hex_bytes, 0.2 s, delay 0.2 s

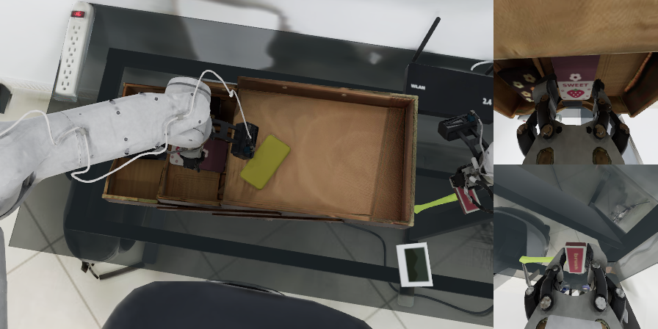R 464 1018 216, -2 100 5, 96 1 29, 36. L -104 987 272, 0 100 1, -16 1 -99, 62. Camera 1068, 0 97 24, 100 0 0

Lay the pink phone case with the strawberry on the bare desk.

800800800800800800FFF803813742800800800D10
